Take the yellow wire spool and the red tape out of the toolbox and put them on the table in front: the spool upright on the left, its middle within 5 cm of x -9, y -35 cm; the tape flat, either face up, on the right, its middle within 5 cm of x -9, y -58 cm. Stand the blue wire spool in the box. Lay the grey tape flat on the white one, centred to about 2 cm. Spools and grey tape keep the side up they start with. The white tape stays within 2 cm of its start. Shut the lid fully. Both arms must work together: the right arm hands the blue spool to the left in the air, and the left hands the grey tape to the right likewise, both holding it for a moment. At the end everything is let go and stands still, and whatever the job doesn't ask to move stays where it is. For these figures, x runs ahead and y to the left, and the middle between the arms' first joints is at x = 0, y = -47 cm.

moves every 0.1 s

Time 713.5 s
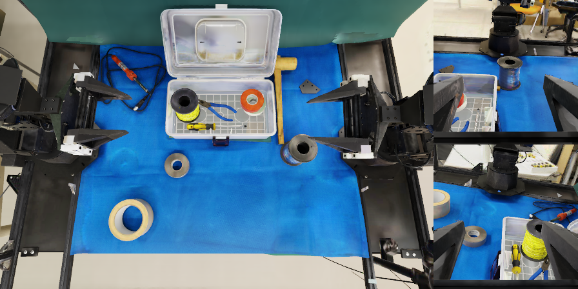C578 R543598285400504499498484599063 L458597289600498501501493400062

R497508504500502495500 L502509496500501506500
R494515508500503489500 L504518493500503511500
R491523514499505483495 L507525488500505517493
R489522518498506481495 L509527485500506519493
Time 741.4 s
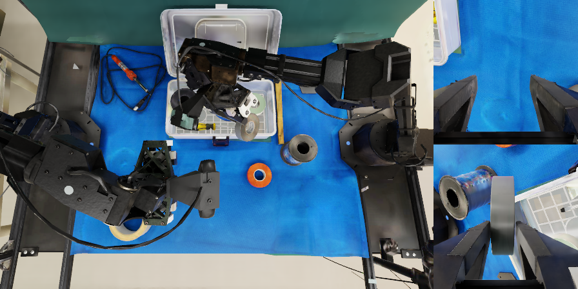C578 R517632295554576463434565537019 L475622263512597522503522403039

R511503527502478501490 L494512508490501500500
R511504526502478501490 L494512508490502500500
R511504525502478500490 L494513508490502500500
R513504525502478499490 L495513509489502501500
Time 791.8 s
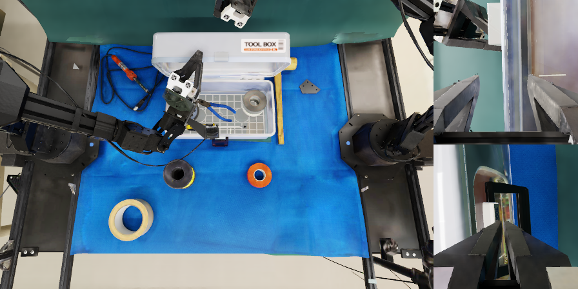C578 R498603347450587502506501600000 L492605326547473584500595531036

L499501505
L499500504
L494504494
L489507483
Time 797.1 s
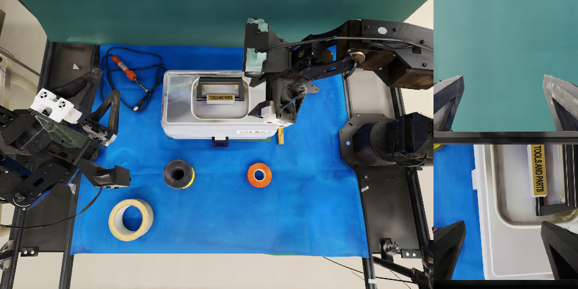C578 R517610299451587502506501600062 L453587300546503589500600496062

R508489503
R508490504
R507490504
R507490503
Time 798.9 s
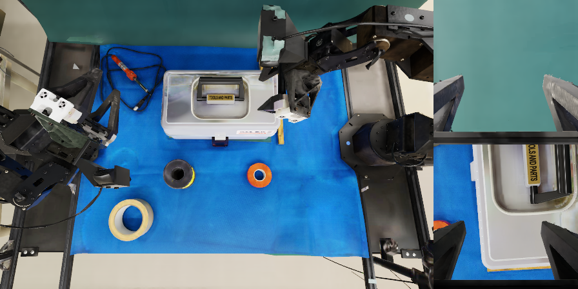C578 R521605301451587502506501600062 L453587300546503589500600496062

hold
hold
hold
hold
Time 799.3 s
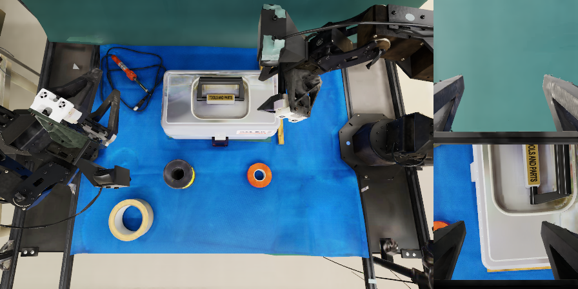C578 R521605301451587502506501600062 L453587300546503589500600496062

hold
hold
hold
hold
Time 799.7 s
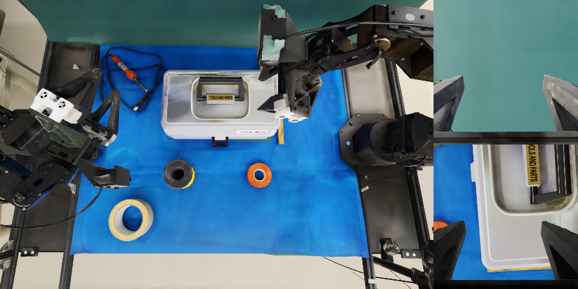C578 R521605301451587502506501600062 L453587300546503589500600496062

done
